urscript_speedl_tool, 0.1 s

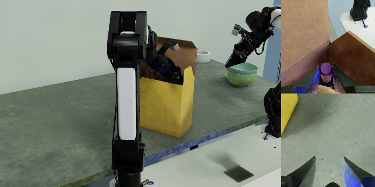R 336 391 1239, -61 77 20, 30 -1 95, 33. L 147 410 1101, 74 63 22, 30 -1 -95, 17. Camera 592, 0 38 92, 100 0 0

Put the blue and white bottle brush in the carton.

speedl(in_tool([0.000, 0.000, 0.000, 0.00, 0.00, 0.00]), a=5) # right
rq_move(154) # right
speedl(in_tool([0.000, 0.000, 0.000, 0.00, 0.00, 0.00]), a=5) # left
rq_move(255) # left
